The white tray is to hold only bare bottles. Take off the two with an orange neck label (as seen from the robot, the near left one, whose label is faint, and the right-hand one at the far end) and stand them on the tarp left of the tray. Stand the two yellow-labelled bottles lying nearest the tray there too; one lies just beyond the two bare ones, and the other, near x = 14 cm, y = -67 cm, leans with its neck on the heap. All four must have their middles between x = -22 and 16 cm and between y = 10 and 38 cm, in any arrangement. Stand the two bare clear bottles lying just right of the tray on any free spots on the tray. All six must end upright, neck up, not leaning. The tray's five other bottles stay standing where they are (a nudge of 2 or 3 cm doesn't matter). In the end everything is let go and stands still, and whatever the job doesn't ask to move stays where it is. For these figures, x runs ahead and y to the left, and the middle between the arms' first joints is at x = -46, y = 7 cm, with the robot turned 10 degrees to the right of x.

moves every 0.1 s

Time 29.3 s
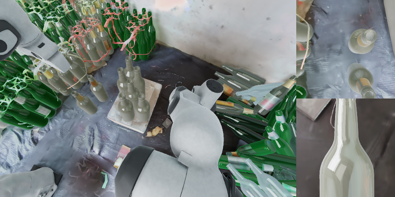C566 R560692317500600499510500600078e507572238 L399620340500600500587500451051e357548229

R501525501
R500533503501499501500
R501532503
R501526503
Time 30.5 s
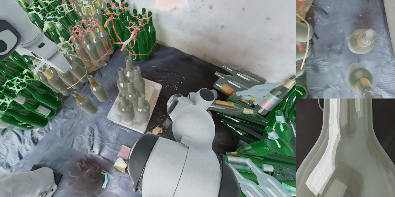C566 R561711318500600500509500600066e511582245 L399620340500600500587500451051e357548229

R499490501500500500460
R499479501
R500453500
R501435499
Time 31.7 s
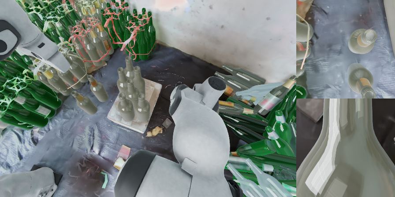C566 R560686318500600500509500600066e507570235 L399620340500600500587500451051e357548229

hold
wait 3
R498497502501501503490
R495494503502501506490
R489486505504502513490
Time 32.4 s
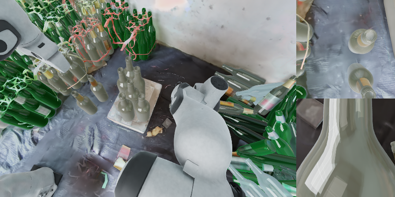C566 R559685318494600502510499599066e508569234 L399620340500600500587500451051e357548229

R486480507506503518490
R480473510508504526490
R477469512510504530490
R474467513510504532490
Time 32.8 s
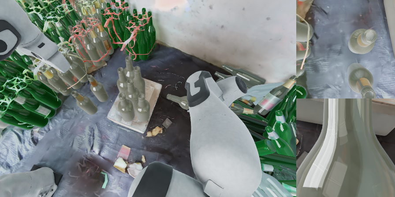C566 R550673322458590514519493598066e513567229 L399620340500600500587500451051e357548229

R474467514510505532490
R471468515509504533490
R471469516509504533490
R471471516508504533490
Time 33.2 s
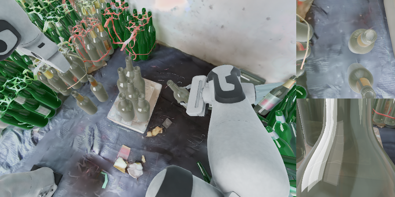C566 R537659328423558527529493596066e519569227 L399620340500600500587500451051e357548229

R469471516508504534490
R468474516508503532490
R467475517507502530490
R461480519506502524490
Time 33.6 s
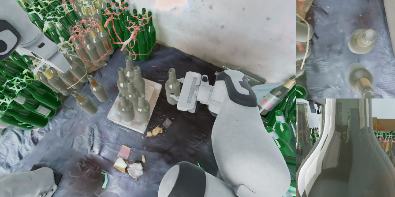C566 R523648334407515534534498594066e524573229 L399620340500600500587500451051e357548229

R457484521504502519490
R457495520503502511490
R460502518502502506490
R471509513501501503490
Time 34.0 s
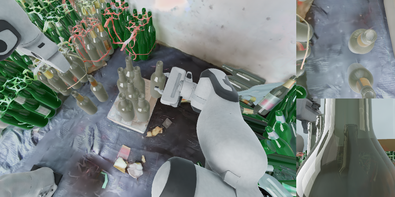C566 R505647341406501535535500594066e522574233 L399620340500600500587500451051e357548229

R479512510
R493513506
R500513504
R502508502
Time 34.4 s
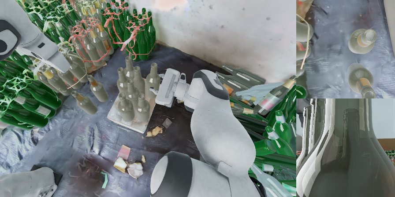C566 R501653343406500535535500594066e522577235 L399620340500600500587500451051e357548229

R501506502
R500502501
R501501502
R501500502500501500514
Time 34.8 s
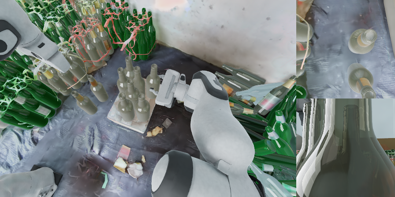C566 R501654343407500536536500593066e523578236 L399620340500600500587500451051e357548229

R502500501500501500512
R501500501500501501512
hold
hold
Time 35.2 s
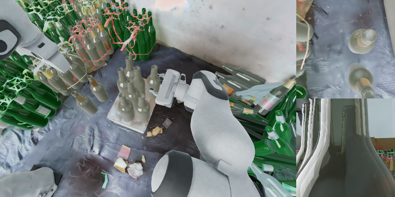C566 R501654343407500536536500593078e523578236 L399620340500600500587500451051e357548229

hold
hold
hold
hold
R504500499
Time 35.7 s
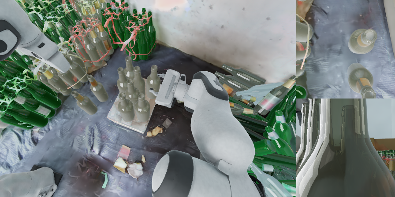C566 R502654343407500536536500593078e523578236 L399620340500600500587500451051e357548229

R507499497
R516499494
R522499491500499499500
R532502491500498494500
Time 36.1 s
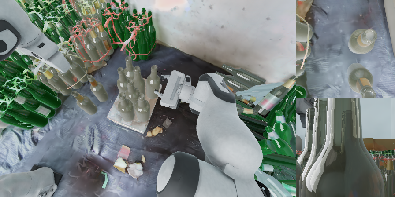C566 R509654341407501536536499593078e525578234 L399620340500600500587500451051e357548229

R537505493500498490500
R540509498499497483500
R541514501498496478500
R542518506498496472500
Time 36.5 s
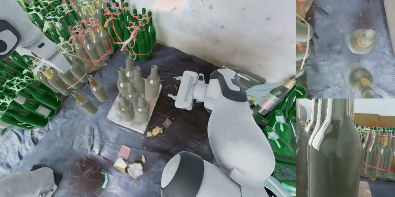C566 R527659339409527533531491595078e526579234 L399620340500600500587500451051e357548229

R542521508498496469500
R542524509498495468500
R543524508498494468500
R544526508497493469500
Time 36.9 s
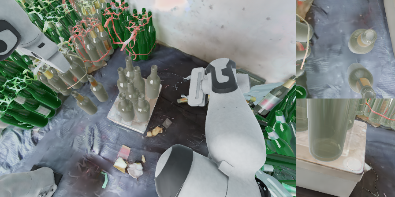C566 R545668343430567525517481597078e524582238 L399620340500600500587500451051e357548229

R544527508495492469500
R544528509494491469500
R545529509493490470500
R544529508493490471500
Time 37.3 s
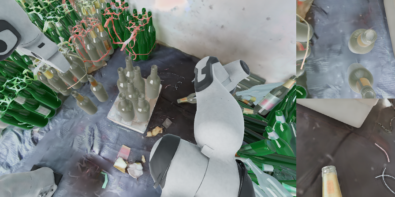C566 R564681345464593511495487599078e521589246 L399620340500600500587500451051e357548229

R544528508493491472500
R536523507494493476500
R529517506495494480500
R520509504497496487500
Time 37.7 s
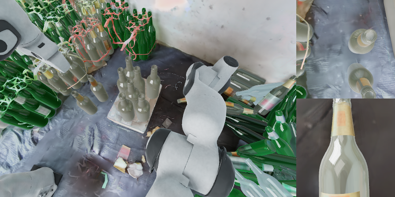C566 R578690348495600501482498598078e519599252 L399620340500600500587500451051e357548229

R513505503499498492500
R506501501500499496500
R502499500
hold
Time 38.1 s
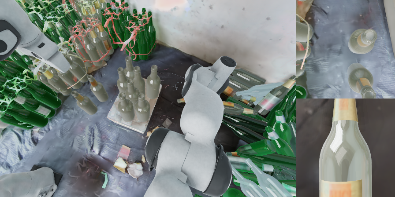C566 R580692348499600500480500598078e519601253 L399620340500600500587500451051e357548229

R500498500
R501498500
hold
hold
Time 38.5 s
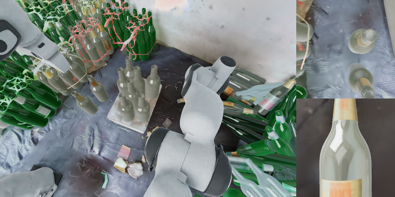C566 R580691348500600500480500598078e519601253 L399620340500600500587500451051e357548229

hold
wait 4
R498506500
R496512500
R494525500
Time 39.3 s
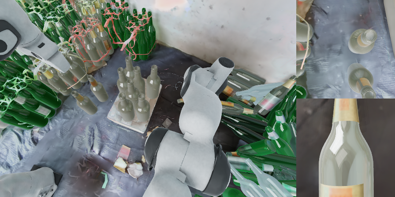C566 R579694348500600500480500598078e518601253 L399620340500600500587500451051e357548229

R493532500500499500500
R495532500
R497525500
R500519501
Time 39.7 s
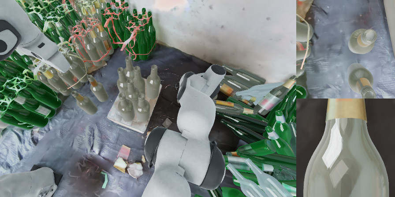C566 R577706347500600500479501598078e519607255 L399620340500600500587500451051e357548229

R501518502
R501514502
R500509502
R500502501500500501460
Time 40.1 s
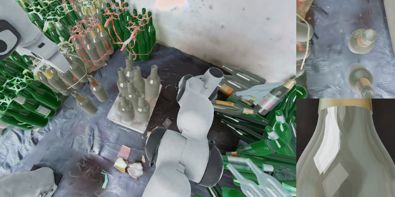C566 R577711347500600500479500598072e519610256 L399620340500600500587500451051e357548229

R500501501500500501460
R501501501500500501460
R501501501500500500460
R500491501500500500460
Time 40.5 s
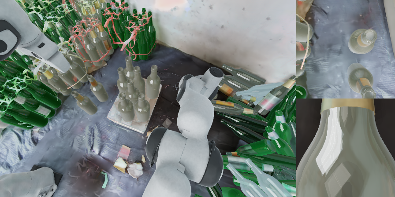C566 R577711347500600499479501598066e519609255 L399620340500600500587500451051e357548229

R500480501
R494457495
R488442488
R477440478
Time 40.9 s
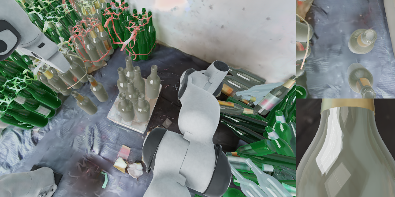C566 R574693345500600500479500598066e516596251 L399620340500600500587500451051e357548229

R471446472
R477464476
R486476485
R497491495
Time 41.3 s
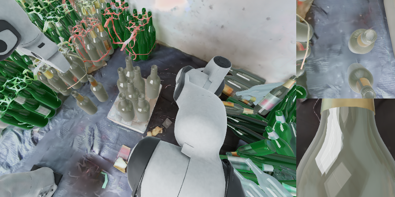C566 R566679337500600499479501598066e510579243 L399620340500600500587500451051e357548229

R500498498
hold
R500498501
R500498501
R501498501
R501498500
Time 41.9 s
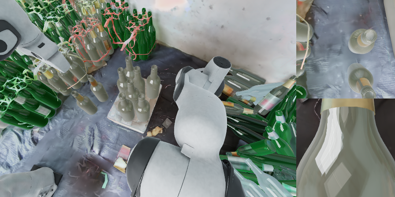C566 R566679337500600500479500598066e510579243 L399620340500600500587500451051e357548229

hold
hold
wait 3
R496499495501500503490
R492499491501501505490
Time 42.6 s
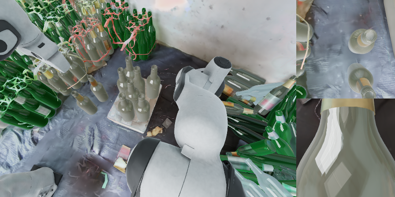C566 R565679335498600500480500598066e510577242 L399620340500600500587500451051e357548229

R482497479501501512490
R474496471502501516490
R464494458503502523490
R460493451503503526490
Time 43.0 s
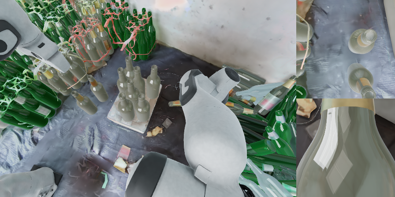C566 R553677321471596502484493598066e511569232 L399620340500600500587500451051e357548229

R455493447503503528490
R457492449503504527490
R453493451502504526490
R452493452502504525490
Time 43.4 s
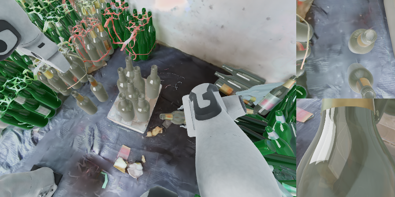C566 R533674299436577506493486599066e511560219 L399620340500600500587500451051e357548229

R450493455500504523490
R448492457499504521490
R446492461497505519490
R444492461496505518490
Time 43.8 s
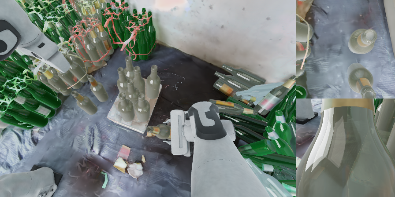C566 R511671281416554509503490599066e507555210 L399620340500600500587500451051e357548229

R444493461496505518490
R445492462497505518490
R444493468497504515490
R443494474497504513490
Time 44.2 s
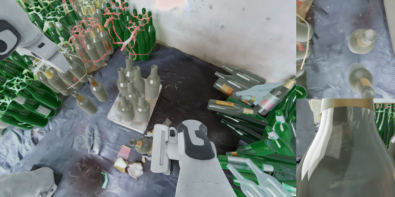C566 R487668265406532511511497599066e501551204 L399620340500600500587500451051e357548229

R438495486498503509490
R436497492499502507490
R434498502499501503490
R433499508
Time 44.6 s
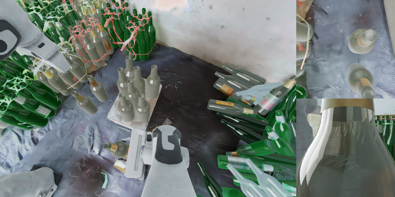C566 R460667263404524512512500599066e493550201 L399620340500600500587500451051e357548229

R432500511500501500490
R431500510
R433502511500501502490
R433504514500501504490
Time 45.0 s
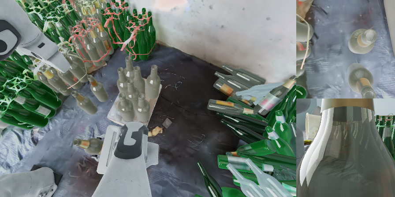C566 R431667266403522512512500599066e485550204 L399620340500600500587500451051e357548229

R433507518501501505490
R434510519501502505490
R435510520501501506490
R435511520501501507490
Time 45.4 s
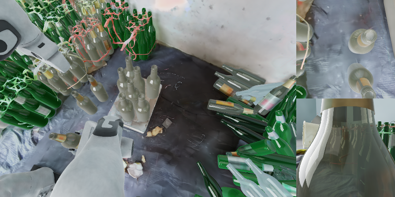C566 R403670273402514512512500599066e481557220 L399620340500600500587500451051e357548229

R435512522501501508490
R434512521500501507490
R441513518500501506490
R448513517501501505490
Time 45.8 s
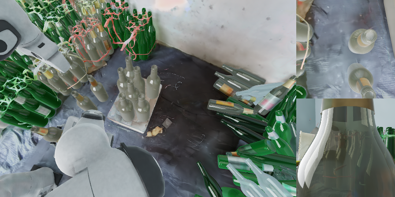C566 R377675281401504513513500599066e475570237 L399620340500600500587500451051e357548229

R464516512501501504490
R474517510500501503490
R488516505
R495514503
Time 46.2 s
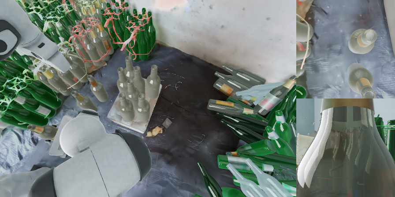C566 R368682284401500513513500599066e471579245 L399620340500600500587500451051e357548229

R499510501
R499507501
R499504500
R499503500
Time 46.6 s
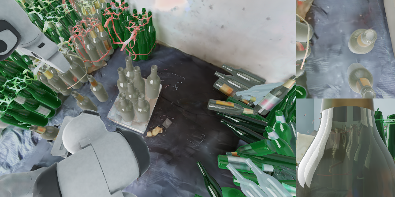C566 R368685284401501514514500599066e470581247 L399620340500600500587500451051e357548229

R500501500500500501514
R500501500500500501513
R500501500500500500513
R500502500
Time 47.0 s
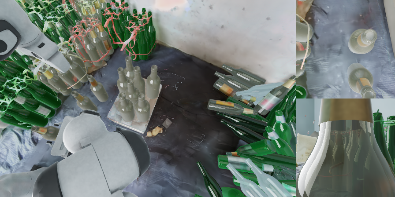C566 R368685284401500513513500599078e470582247 L399620340500600500587500451051e357548229

R500502500
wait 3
R504501500
R508500499
R518499497
